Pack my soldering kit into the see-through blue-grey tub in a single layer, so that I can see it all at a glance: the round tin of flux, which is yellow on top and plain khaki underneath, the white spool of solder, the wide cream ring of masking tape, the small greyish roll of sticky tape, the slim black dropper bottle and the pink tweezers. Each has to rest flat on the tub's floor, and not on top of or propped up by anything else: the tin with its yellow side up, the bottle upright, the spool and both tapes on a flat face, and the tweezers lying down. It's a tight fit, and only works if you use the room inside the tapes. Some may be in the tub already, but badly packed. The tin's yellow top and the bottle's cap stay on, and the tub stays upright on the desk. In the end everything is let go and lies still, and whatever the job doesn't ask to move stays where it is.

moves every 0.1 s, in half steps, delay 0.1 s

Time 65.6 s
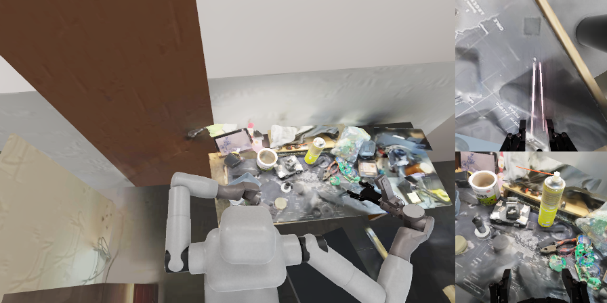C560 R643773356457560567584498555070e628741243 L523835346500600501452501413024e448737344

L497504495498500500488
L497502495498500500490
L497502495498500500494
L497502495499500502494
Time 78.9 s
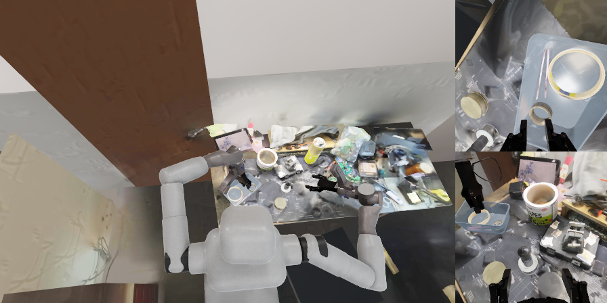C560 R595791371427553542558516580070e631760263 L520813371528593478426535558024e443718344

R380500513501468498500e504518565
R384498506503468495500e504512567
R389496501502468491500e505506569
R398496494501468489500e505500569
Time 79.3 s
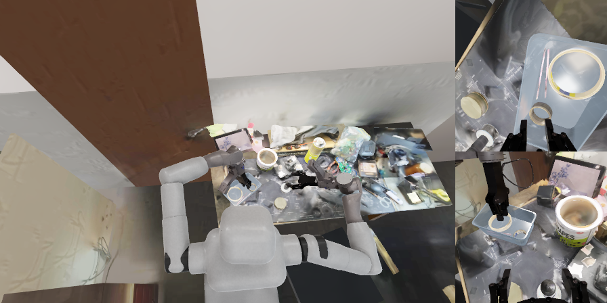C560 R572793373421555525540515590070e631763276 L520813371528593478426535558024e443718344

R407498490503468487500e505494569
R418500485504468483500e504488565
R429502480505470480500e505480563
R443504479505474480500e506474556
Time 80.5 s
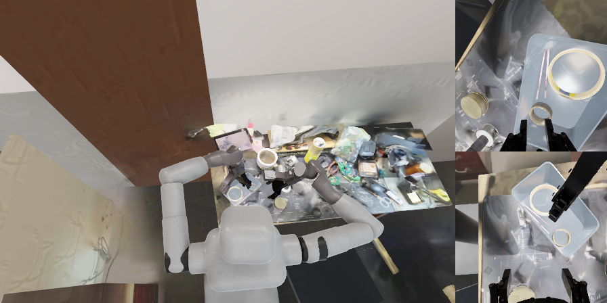C560 R547801360450586495496504600070e634749304 L520813371528593478426535558024e443718344

R531514490504494476500e507462511
R535512491504496476500e505464505
R536510489505498478500e506466501
R537508491505498480500e507468496
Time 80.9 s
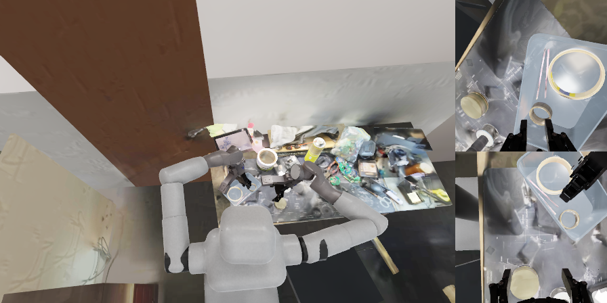C560 R553805358465594495493503600070e635741306 L520813371528593478426535558024e443718344

R535508493504500483500e507472494
R533506494502500485500e505476495
R533506494503500487500e506478492
R529504493503502489500e506480490
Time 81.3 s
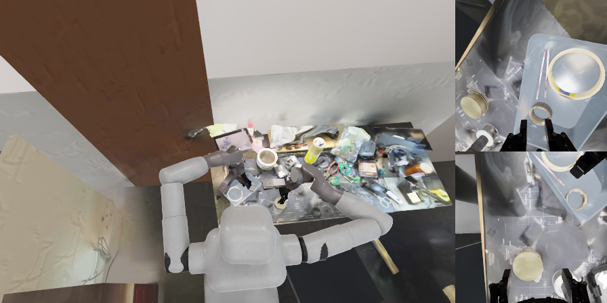C560 R561807356477597497493501600070e637736306 L520813371528593478426535558024e443718344

R527504493503502489500e504484493
R521502495502502491500e503488495
R517502496501502494500e503490495
R516502496501502494500e503492495
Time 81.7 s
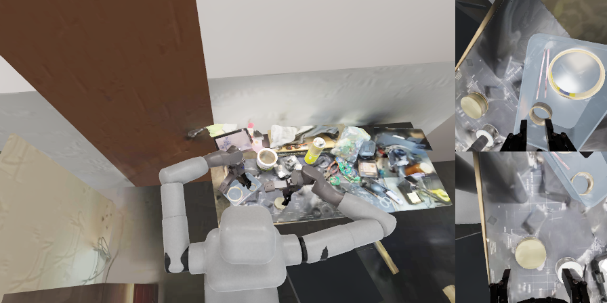C560 R566808355484599499495501600070e637733304 L520813371528593478426535558024e443718344

R512500497e501494496
R506500499e501496498
Re501498498
hold
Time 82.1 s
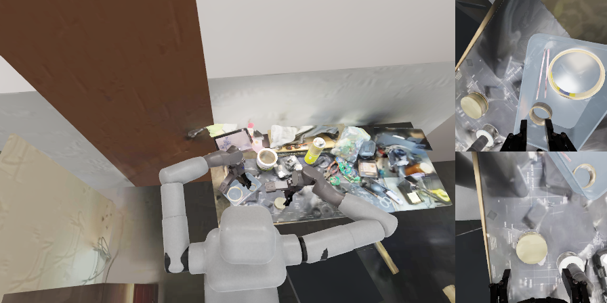C560 R567808354486599499496500600070e638732304 L520813371528593478426535558024e443718344

hold
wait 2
R500510498501496496500
R500524498502492493500
R495530495501490494500
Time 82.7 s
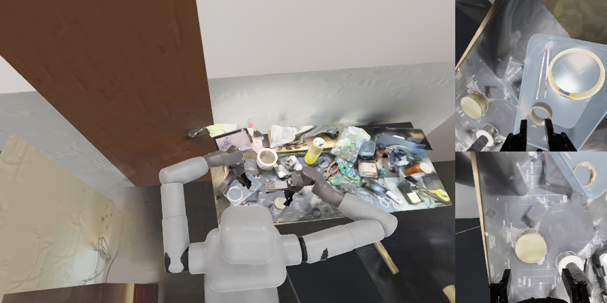C560 R568809355488599500494499600070e637732304 L520813371528593478426535558024e443718344

R496526493499492494500
R497526497499492494500
R500530498501492494500
R497532497501492494500
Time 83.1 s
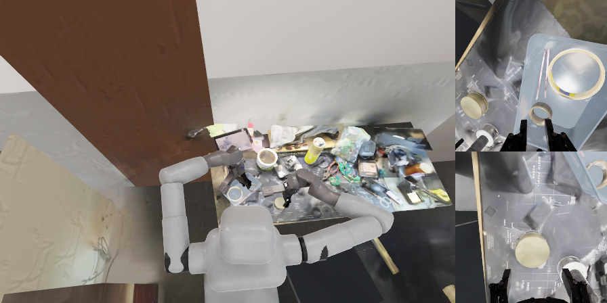C560 R567814354492600500488499599070e636733308 L520813371528593478426535558024e443718344

R497530495499494494500
R499528496499494494500e491494521
R500526498501494494500e493490520
R500518502501494496500
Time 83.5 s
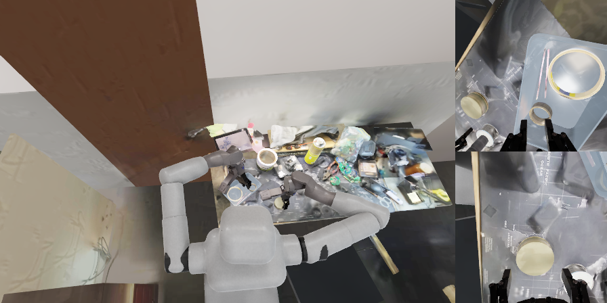C560 R567821353496600499482500598070e635734311 L520813371528593478426535558024e443718344

R500516502501494496500
R500516502501496496500
R500518498499496496500
R500516498
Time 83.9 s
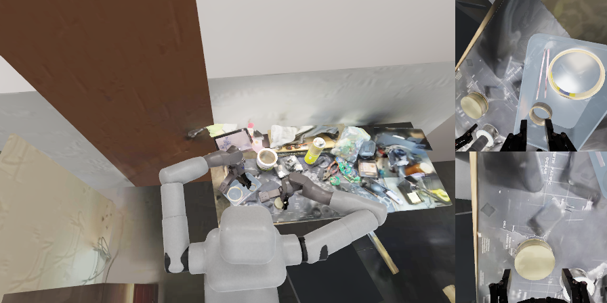C560 R567823354499600500479500598070e634734314 L520813371528593478426535558024e443718344

R500514498
R500512500
R502512500e496492509
R502512500500498498500e496490509
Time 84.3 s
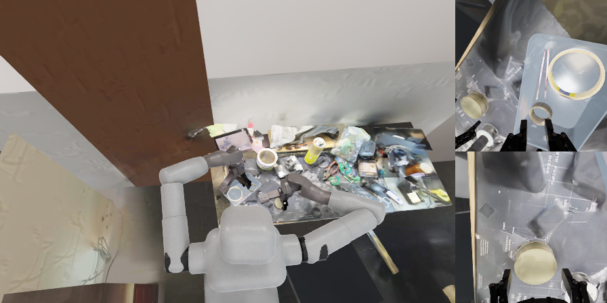C560 R566826353499600500479500598070e633734315 L520813371528593478426535558024e443718344

R503508503
R499508504
R500510502
R501512498
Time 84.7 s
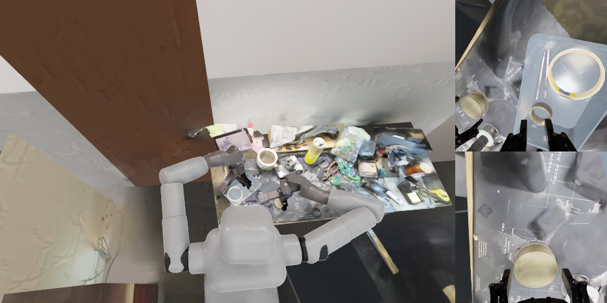C560 R567827354500600500478500598070e632733316 L520813371528593478426535558024e443718344

R501512498
R500508500
R500508500
R500510500
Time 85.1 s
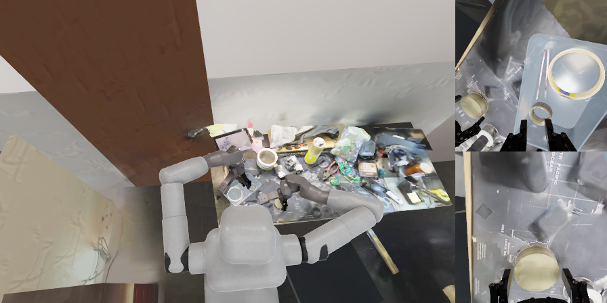C560 R567829354500600500478500598070e632734317 L520813371528593478426535558024e443718344

R500510498
R500508498
R501504498
hold
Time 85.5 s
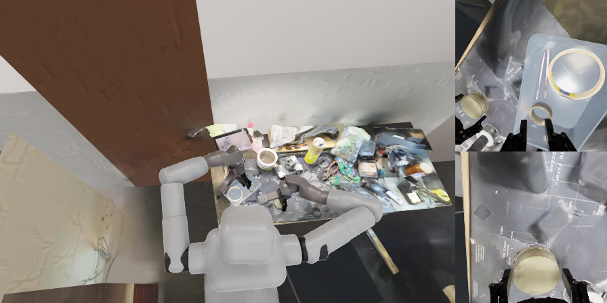C560 R567830354500600500478500598070e632734317 L520813371528593478426535558024e443718344

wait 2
R500502500500500500493
R500502500500500500493
R500500500500500500486
R500500500500500500486
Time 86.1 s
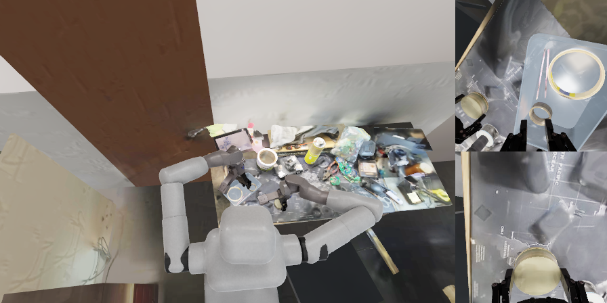C560 R567831353500600500478500598064e632734317 L520813371528593478426535558024e443718344

R500500500500500500486
R500500500500500500493
R500500500500500500493
R500488500500500500493
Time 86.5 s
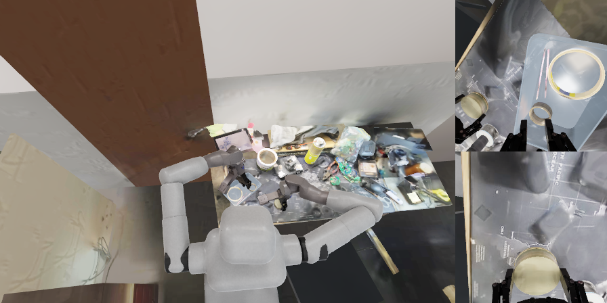C560 R567831353500600500478500598064e632734317 L520813371528593478426535558024e443718344

R500476500
R499468504
R498470507
R493470506502500501490 Le510486500
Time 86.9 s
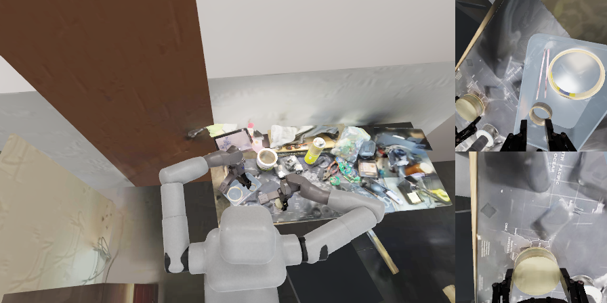C560 R567827353500600499478501598064e633733316 L520813371528593478426535558024e444718344

R489470505503500505490 Le510482500
R491474504
R490480502501500514490 L499490496
R486482501501502522490 L501478494
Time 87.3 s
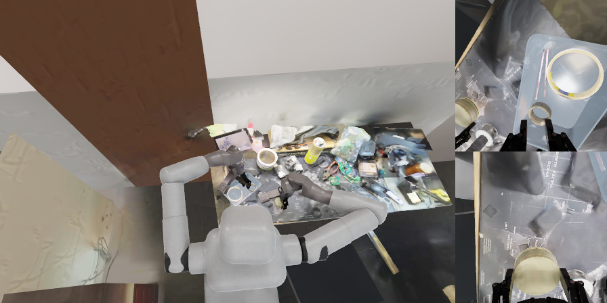C560 R565822353496600500478499597064e634732313 L520813371528593478426536557024e445716343

R490484502504504524490 L499472494
R494490501504502516490 L497482497
R490488500503502520490 L499486494499498496500
R479480499502500533490 L501484489497498495500e494480493
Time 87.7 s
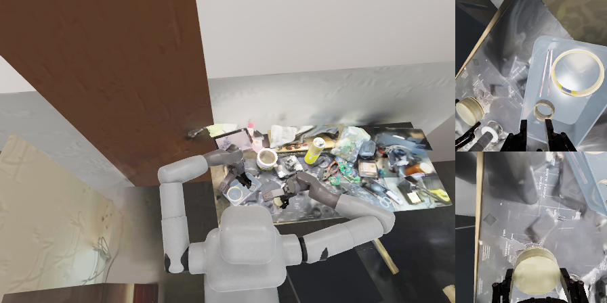C560 R563819353481598502479494598064e637732305 L520809370529593478426536557024e443713343

R490486500501502522490 L502488493e501480496
R493488504503504520490 L503492495495496487506
R480480503503502530490 L506492490489494474506
R493486504501504522490 L501494494491494480500
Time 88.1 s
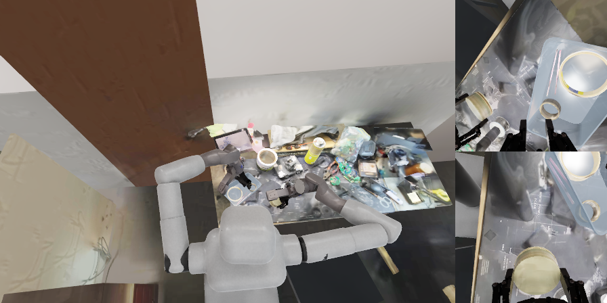C560 R558816353462592503481489597064e639731298 L521806368536590476428544554027e441711342

R493488504501504522490 L506494490491494480506e472510497
R482482502504502532490 L511490487489494472505e468514494
R492490500501504522490 L500498492491494482500
R492492500501504520490 L501498489491494482507
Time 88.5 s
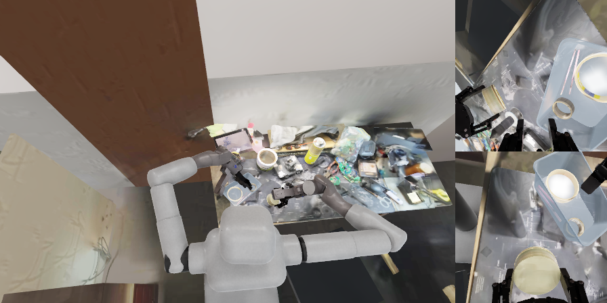C560 R555812353445583505485484597064e641731291 L522804366552581472435559548034e433715341

R482482500503502530490 L509490485487494472506
R492490500501502522490 L504494491491494480500
R492492500499502523490 L504496491491492480506e480514495
R482484500501502531490 L509490485489492472506e478520493
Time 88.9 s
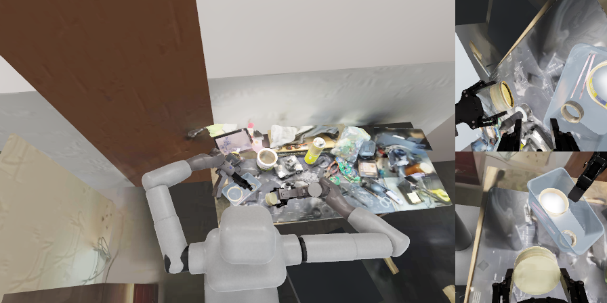C560 R552809353431572507489480597064e641730288 L523802365565570469443571541040e427720340

R492492500501504520490 L500500490491496482500
R492492500499502521490 L501500489489496482507
R482482500501502531490 L508490490487492474506
R488492501501502522490 L502496493491492482500
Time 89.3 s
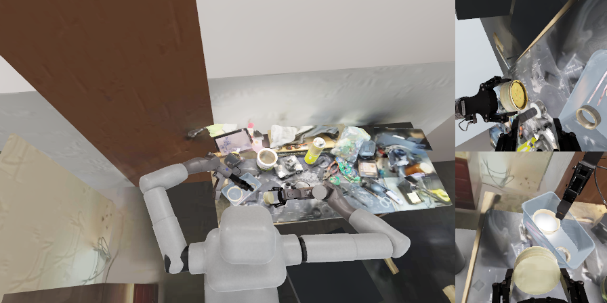C560 R548805353418557509494477597064e641730287 L524801362576556467454582533048e423724339

R489494497501502520490 L504496491491494482506
R485488499502502524490 L507490488490496478506
R487490499499500523490 L503496489491494480500
R487492499499500521490 L505496495493494481506
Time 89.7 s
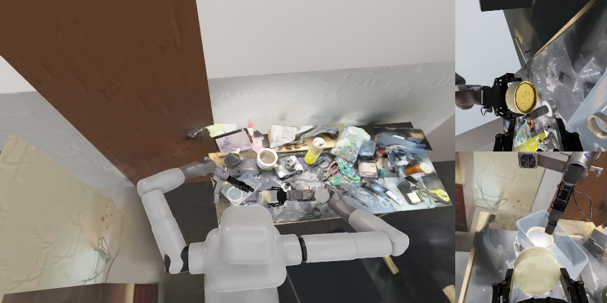C560 R545802353410542510499474597064e641731289 L525799360585542467465590526054e420730337

R488492501501502520490 L504496493491496482506
R487494499500500518490 L504496493492496483500
R489494499500500516490 L503496495494494485500
R494496499500500510490 L503498497496496491500
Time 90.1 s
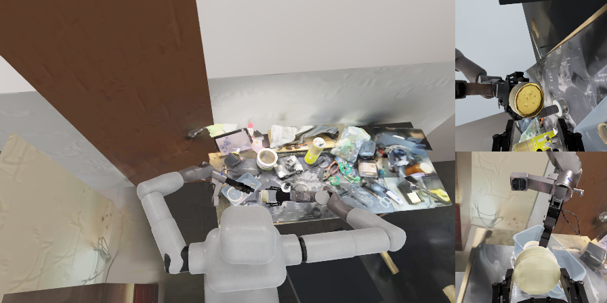C560 R543800353405528511503474596064e640732293 L525798359590529468476595520060e418735336

R494498499500500508490 L503498495496498491511
R492494500501502512490 L503494495495498489511
R492496500501500512490 L503498497496496491507
R494498499499500511490 L501498498498496490500
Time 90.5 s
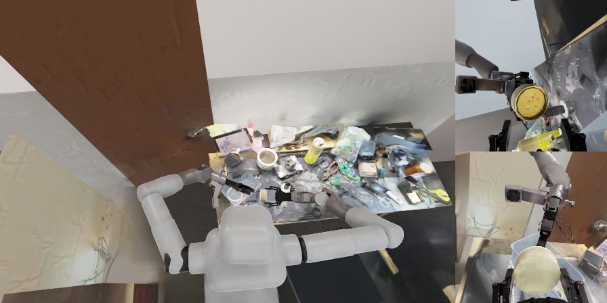C560 R542798353403520512506473596064e640733296 L526797358593522469482597517069e417738335

R492496502499500511490 L503496497497498488500
R491496498500500510490 L503498495495498489500
R494496499500500510490 L503498497496498493500
R493496498500500510490 L503498497496496493500
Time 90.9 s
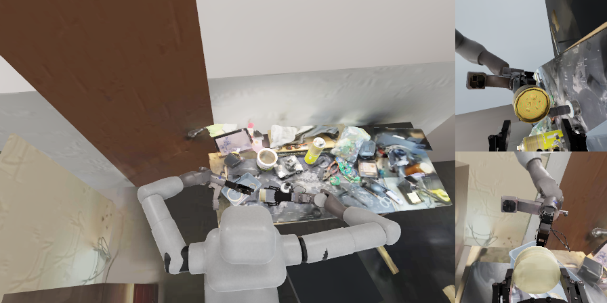C560 R540797353401511512508474596064e639735299 L526797357594514470489598514070e417741334

R492496500500502510490 L503494497495496489500
R491496498500500510490 L502496493495496487500
R494496499500500510490 L503498495495496487500
R492496502500500510490 L501498498495496487500
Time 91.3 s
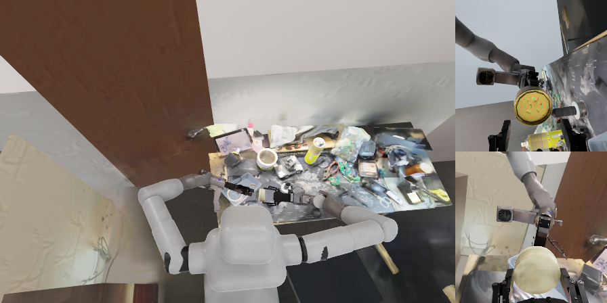C560 R539795353401503513511473596063e638736301 L527795356596505473497599510070e417744333

R494498499500500508490 L501498498496498493500
R496500499
hold
hold
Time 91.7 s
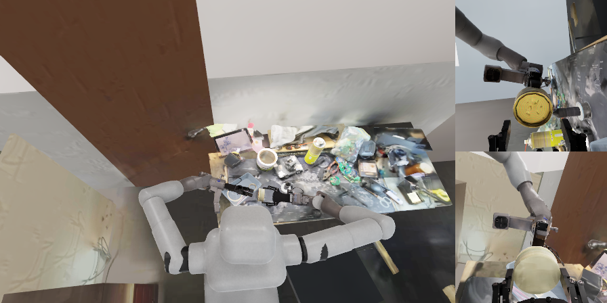C560 R538795353401500513512474596063e637737303 L527795356596502474500600508070e417746333

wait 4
L513498495
L525498492
L524498490
L519498493
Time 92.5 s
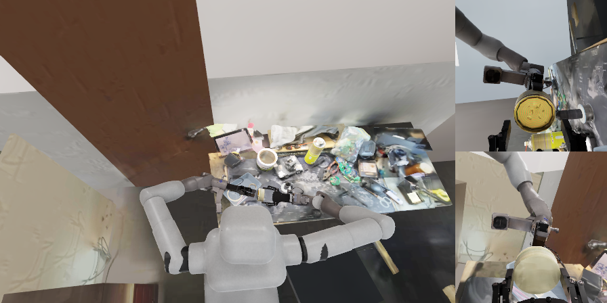C560 R538795353401500513512474596063e637738303 L530795354596502473500600508070e418746333

L515500494
L515500494
L512500497
L512500497
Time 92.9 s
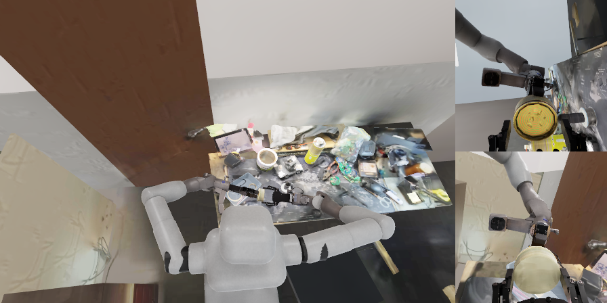C560 R538795353401500513512474596063e637738303 L533795353596502473500600508070e419747334

L512500497
L514500497
L510500498
L504500499502500500494
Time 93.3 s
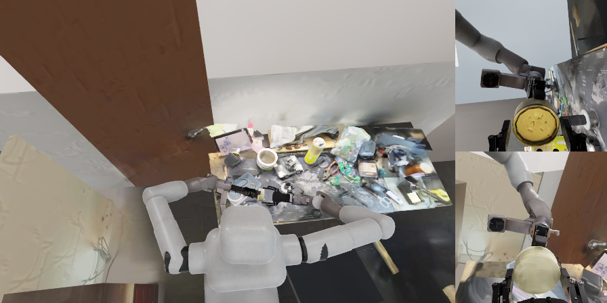C560 R538795353401500513512474596063e637738303 L535795353596502473501600508070e420747334

L502500500502500500494
L500500500500500500488
L500500500500500500488
L500500500500500500488
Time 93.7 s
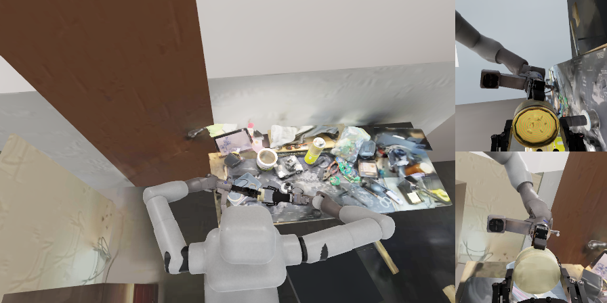C560 R538795353401500513512474596063e637738303 L536795353596502473501600508064e420747334

L500500500500500500494
L500500500500500500494
L500500500500500500494
L500500500500500500504
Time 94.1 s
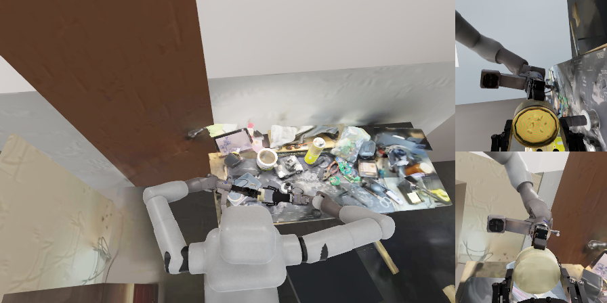C560 R538795353401500513512474596063e637738303 L536795353596502473501600508064e420747334

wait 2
R500500500500500500514
R500500500500500500508
R500500500500500500506
hold
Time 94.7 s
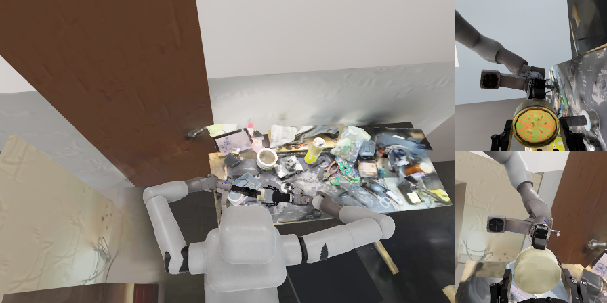C560 R538795353401500513512474596069e637737303 L536795353596502473501600508064e420747334

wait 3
R512500499
R524500498
R533502498
R533500498
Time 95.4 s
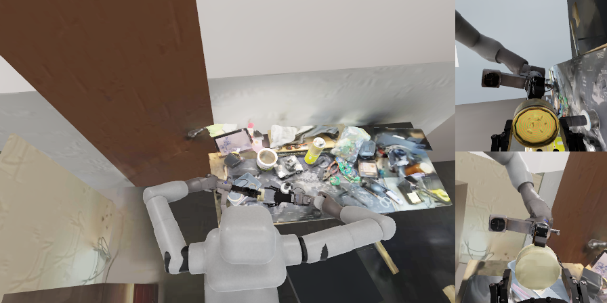C560 R541795353401500512512474596070e638737302 L536795353596502473501600508064e420747334

R532500503499502496500 L495504503500498508500
R532502506499502494500 L489508507500498518500
R533502508499502494500 L483506508501498522500
R522502507 L487502507501498514500
